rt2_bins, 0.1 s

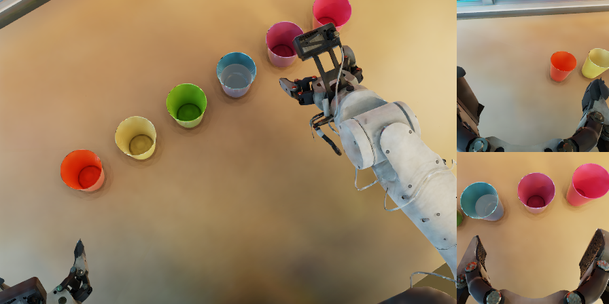R 494 -320 166, 75 -14 -64, -18 -98 1, 120. L 458 243 231, 95 -14 -26, -14 -99 2, 120. Camera 242 32 1184, 20 -13 -97, -56 -83 0

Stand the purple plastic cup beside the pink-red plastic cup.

1 128 128 128 128 128 128 0 128 128 128 128 128 128 0
